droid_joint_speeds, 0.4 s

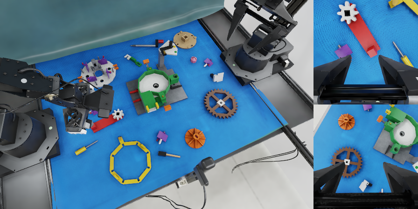R joints 18 -47 37 0 62 -10, -74 -239 293, -18 55 -81, 89 44 10, 64. L joints -11 -19 52 5 48 10, -33 231 98, 4 -16 -99, -91 40 -10, 44. Camera -331 135 646, 42 -20 -89, -39 -92 2

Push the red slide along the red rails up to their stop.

[0.00, 0.00, 0.00, 0.00, 0.00, 0.00, 0.00, -0.07, -0.17, 0.21, 0.06, -0.11, -0.80, 0.42]
